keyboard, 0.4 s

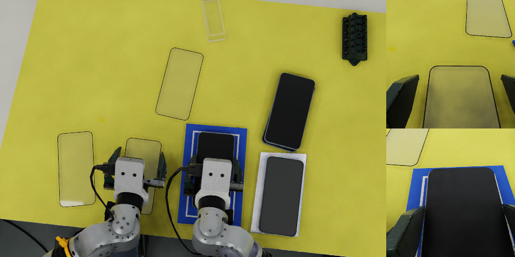R 42 946 126, 8 56 83, 100 0 -10, 73. L -103 946 139, 11 48 87, 99 0 -12, 79. Camera 976, 0 98 20, 100 0 0

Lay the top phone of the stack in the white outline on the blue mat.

R> f3 z6
